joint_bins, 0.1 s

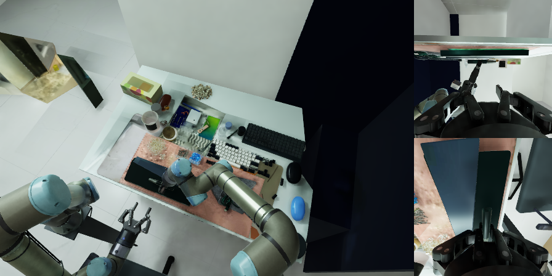R joints 145 -43 72 -137 -74 -27, 295 208 69, -7 39 -92, -99 5 10, 20. L joints -41 -69 131 -61 -37 -180, 151 234 138, 100 -5 0, 5 100 0, 60. Camera -6 -126 1307, 44 15 -88, 33 -94 0

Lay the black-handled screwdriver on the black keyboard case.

128 128 128 128 128 128 0 128 128 128 128 128 128 174
